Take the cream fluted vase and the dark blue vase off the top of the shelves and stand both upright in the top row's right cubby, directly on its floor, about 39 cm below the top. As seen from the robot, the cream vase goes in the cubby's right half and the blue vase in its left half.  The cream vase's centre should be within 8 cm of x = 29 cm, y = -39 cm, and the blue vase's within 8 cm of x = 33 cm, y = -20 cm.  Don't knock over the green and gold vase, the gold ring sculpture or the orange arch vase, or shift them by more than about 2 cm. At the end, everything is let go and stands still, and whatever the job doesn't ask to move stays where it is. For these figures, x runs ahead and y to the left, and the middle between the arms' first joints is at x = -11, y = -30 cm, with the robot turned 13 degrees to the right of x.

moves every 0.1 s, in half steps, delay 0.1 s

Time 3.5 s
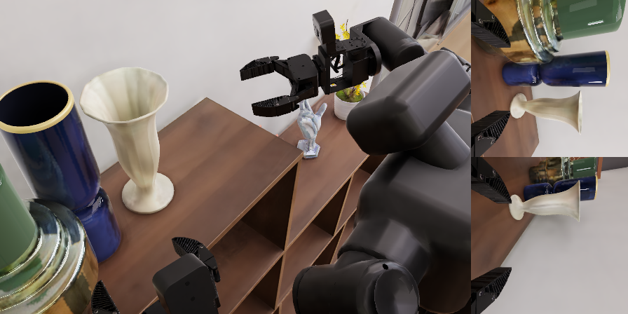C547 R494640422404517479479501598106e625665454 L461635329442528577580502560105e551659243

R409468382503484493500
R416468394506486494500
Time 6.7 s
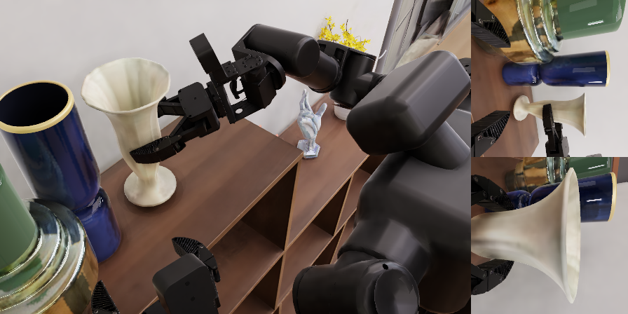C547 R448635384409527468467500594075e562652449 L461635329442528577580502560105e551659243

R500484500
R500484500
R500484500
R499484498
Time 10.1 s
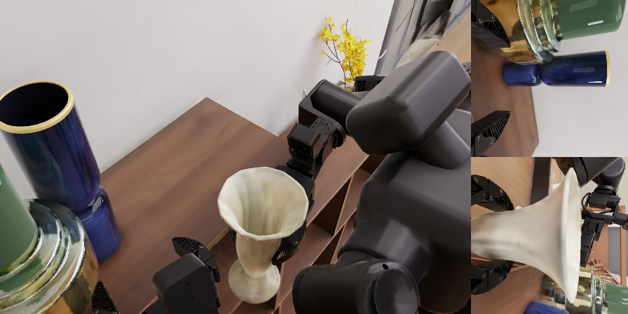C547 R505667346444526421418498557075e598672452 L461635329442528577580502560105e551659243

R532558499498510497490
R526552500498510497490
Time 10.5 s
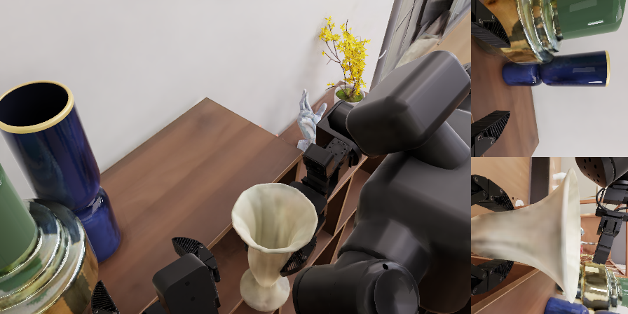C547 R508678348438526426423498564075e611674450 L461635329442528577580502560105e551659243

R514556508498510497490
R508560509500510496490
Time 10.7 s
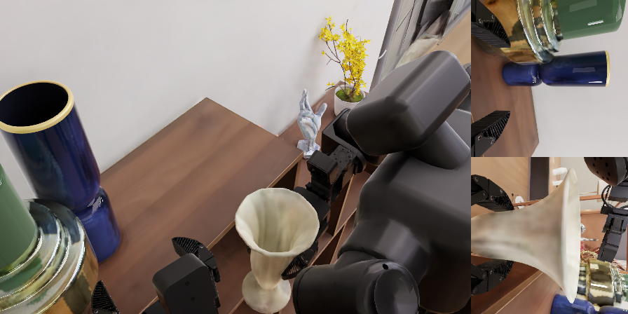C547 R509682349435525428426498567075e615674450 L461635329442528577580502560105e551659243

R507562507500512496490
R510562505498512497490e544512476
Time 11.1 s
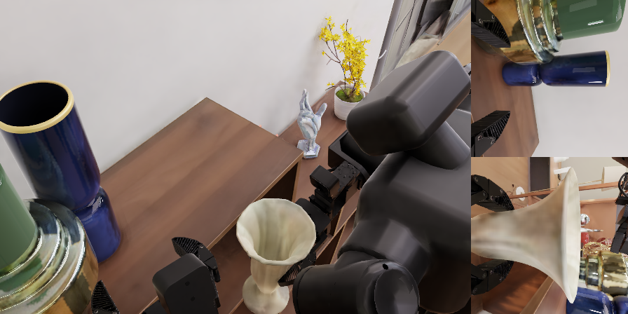C547 R509694352429526435432498573075e623676446 L461635329442528577580502560105e551659243

R521560504498512497490
R520562506498512497490
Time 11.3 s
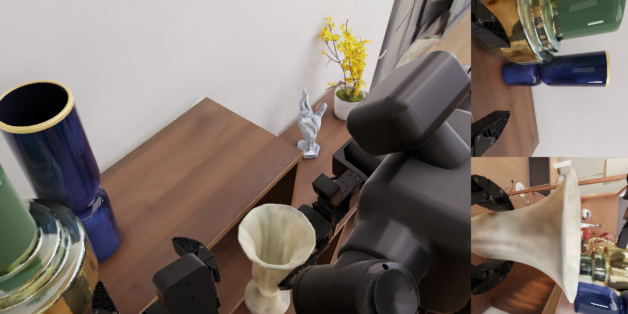C547 R511699353426526438436498577075e627676444 L461635329442528577580502560105e551659243

R520560509498514497490
R513556518498516497490
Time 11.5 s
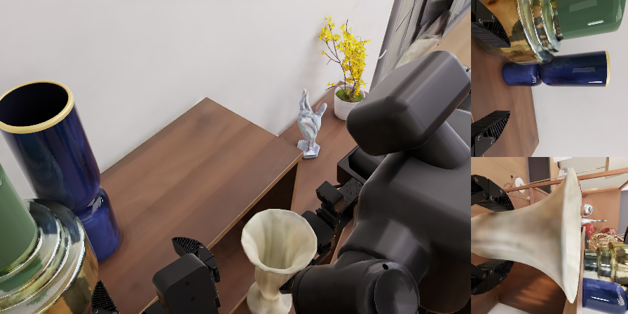C547 R511703354423526441439498579075e629676443 L461635329442528577580502560105e551659243

R511556522498516497490
R497552537499522498490
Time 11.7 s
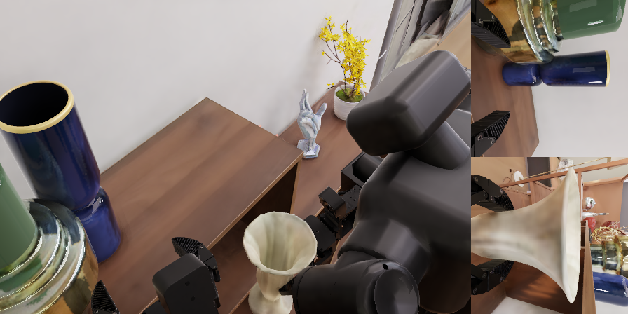C547 R512708357420525446444499583075e632676442 L461635329442528577580502560105e551659243

R490550546498528497490e524512471
R474542558499534498490e519518465
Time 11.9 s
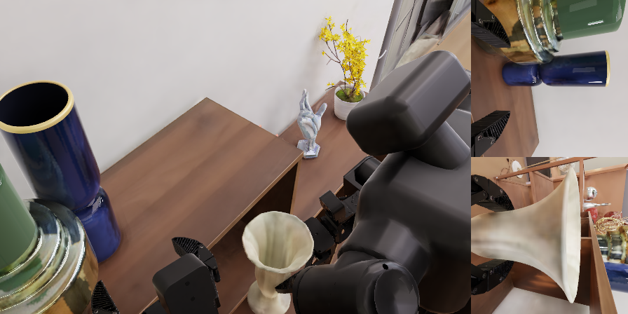C547 R510715364414526456454499589075e634677439 L461635329442528577580502560105e551659243

R464534564497538499490
R455526572497542499490
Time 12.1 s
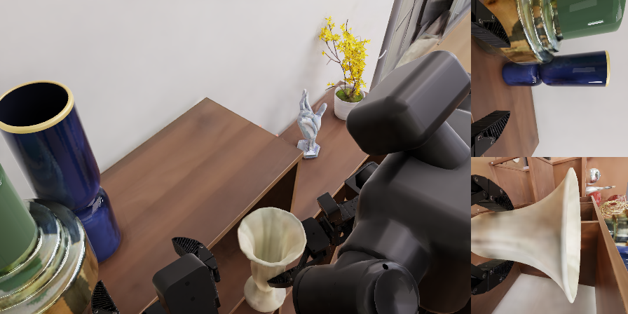C547 R508718369410526465464499593075e635679437 L461635329442528577580502560105e551659243

R450522575497544499490
R445516576497544499490
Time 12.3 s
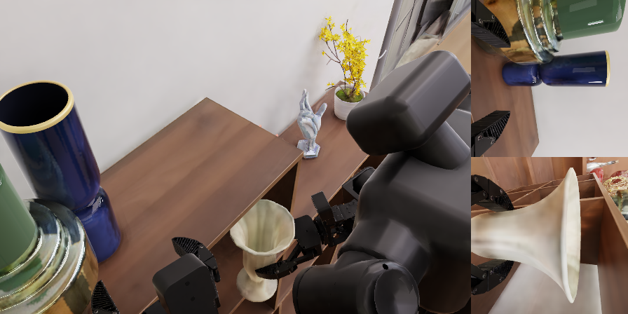C547 R501720380405526484483499599075e634682432 L461635329442528577580502560105e551659243

R445514576499544498490
R449510573500544500490e478542434
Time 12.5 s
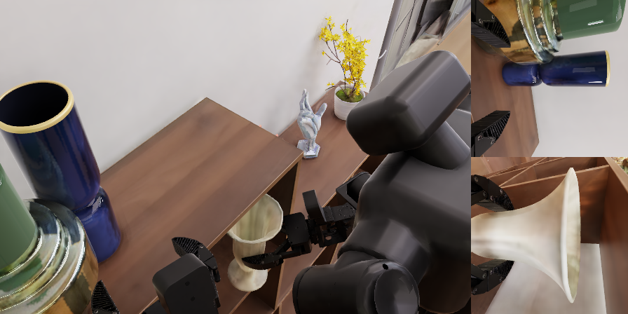C547 R495722389403526500500499600075e632686427 L461635329442528577580502560105e551659243

R449508571498544501490e472542428
R458510566497546499490
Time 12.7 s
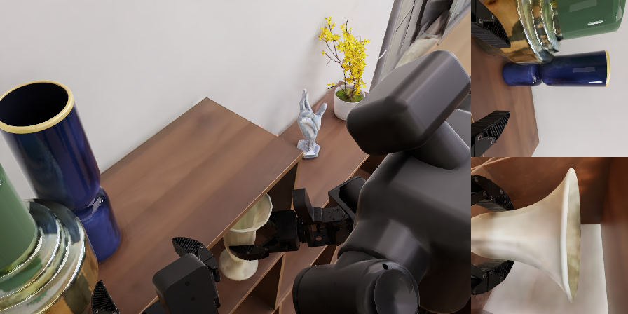C547 R490722397405525515516499599075e629690421 L461635329442528577580502560105e551659243

R463510558499546498490
R469516542499540498490
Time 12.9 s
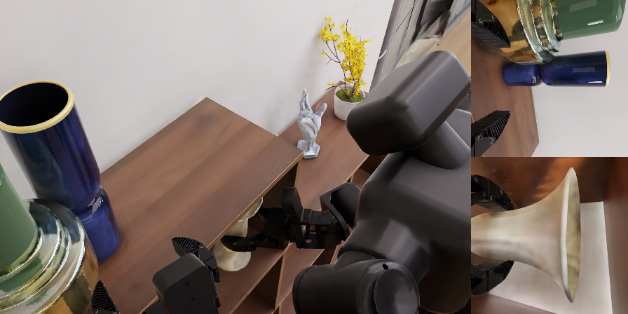C547 R487723403408526528529499596075e626693416 L461635329442528577580502560105e551659243

R474524535498536501490
R482536528498530501490
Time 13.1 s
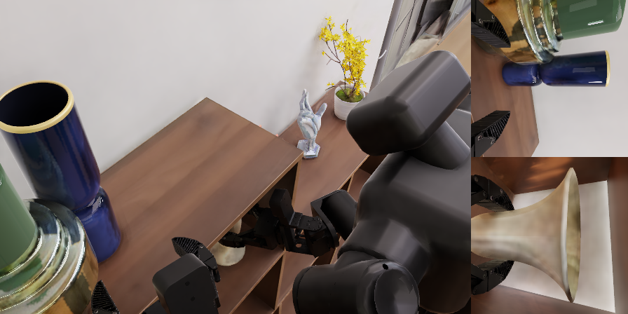C547 R484725409414525544545500589075e620696408 L461635329442528577580502560105e551659243

R485542521499526498490
R491542512501518497490
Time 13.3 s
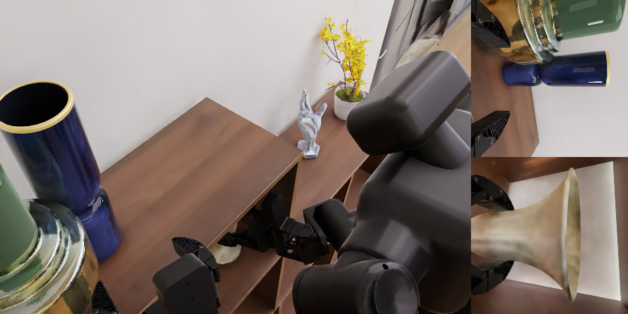C547 R483730412419526552554500584075e616698404 L461635329442528577580502560105e551659243

R491534505500512500490
R496532500
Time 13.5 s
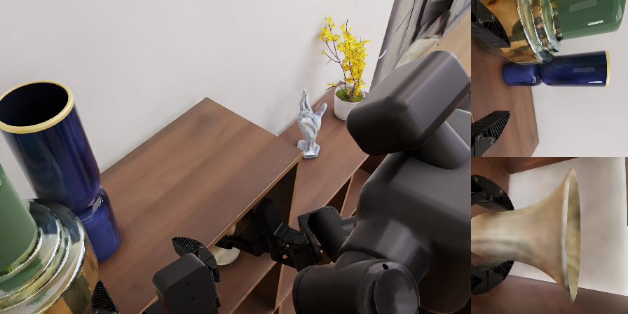C547 R482733413421526556558500582075e613698401 L461635329442528577580502560105e551659243

R497530495e482500509
R499518494e488500515
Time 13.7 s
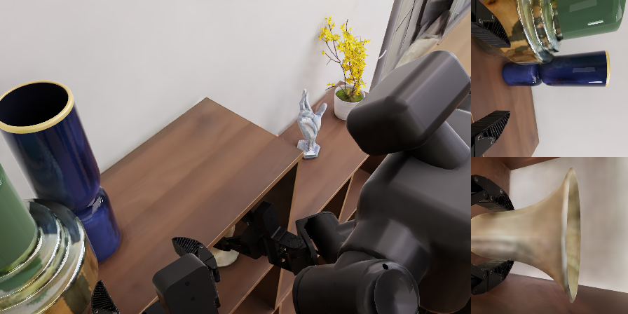C547 R482736413422526557559500581075e612699400 L461635329442528577580502560105e551659243

R498504492
R500504493
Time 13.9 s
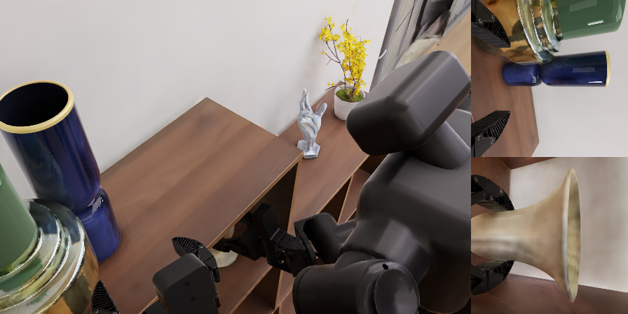C547 R481736413422526557559500581075e611699402 L461635329442528577580502560105e551659243

R503506493
R503506493
R502504492
R501504495
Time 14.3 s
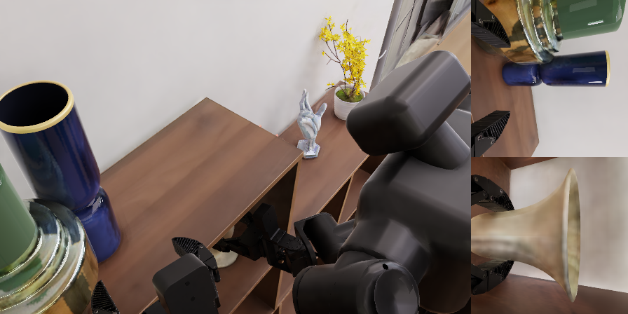C547 R481736413422525557559500581075e611699402 L461635329442528577580502560105e551659243

R502504496
R501504497
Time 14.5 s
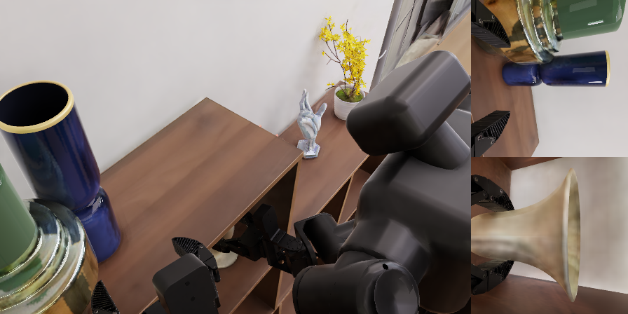C547 R481736413421525556558500581075e611699402 L461635329442528577580502560105e551659243

R501504497
R501504497
R502504499
R502504499
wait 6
R502502499500500500532 L511484491502500499500
R502502499500500500532 L521466480504500500500
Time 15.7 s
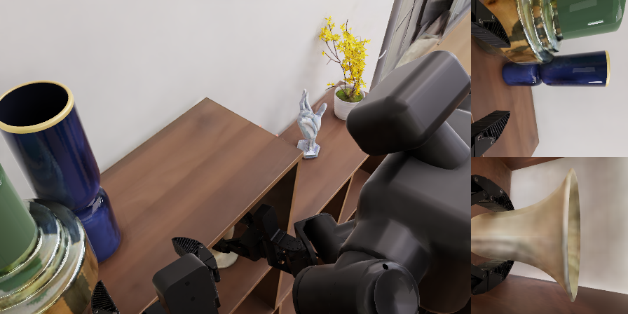C547 R481736412421525556558500581075e611699402 L461635329443527577581502559105e551659243

R500500500500500500529 L516448472507498500500
R496492505501500502515e491498520 L511436472508498502500
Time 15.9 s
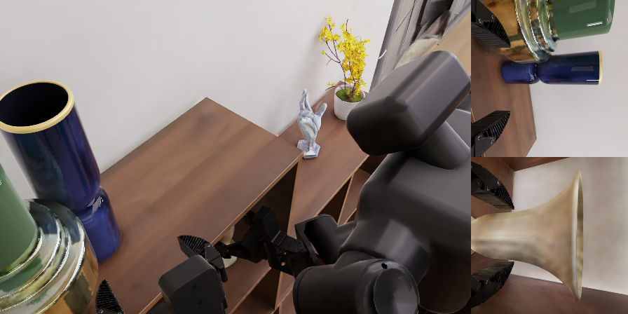C547 R482738412422526556558500581097e611699402 L464631327443526578581500559105e553657242

R515486491e505498520 L497430483510498505500e487478487
R535480476 L485430495512498509500e474482485
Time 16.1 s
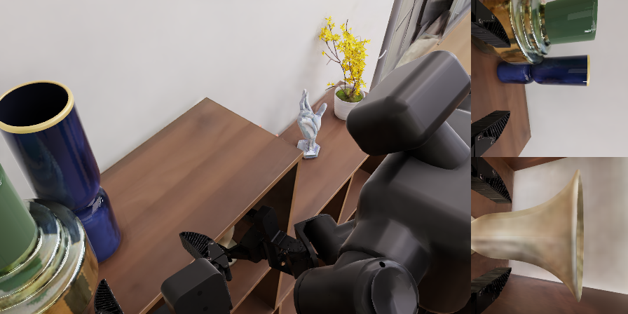C547 R482737412422526556558500581107e611698403 L464624325442523578580499559105e553654241

R556482457 L473434514512496512500
R566480450 L465440524511492510500
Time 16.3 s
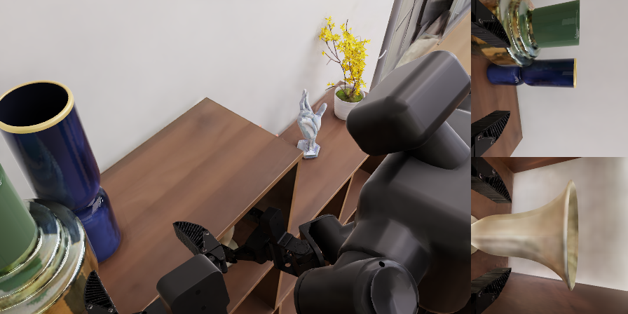C547 R488734408421525557558499581107e616698404 L461615325439515578579499561105e550652239

R565486437496496498500 L467450534508490509500
R560494430495494496500 L467454539507488507500
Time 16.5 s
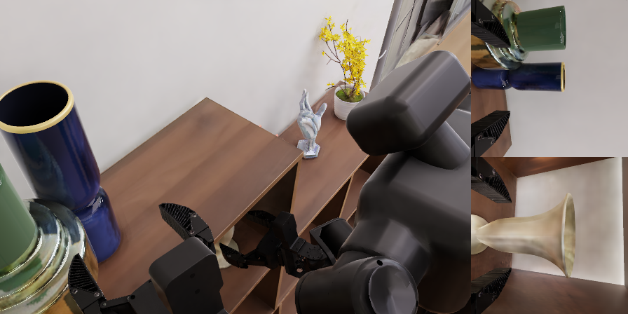C547 R494733402421526556558500582107e620697403 L457608328435510576576500565105e547648237

R566506432494488494500 L473458547506484506500
R571516433492480491500 L475462551503480505500e440438478
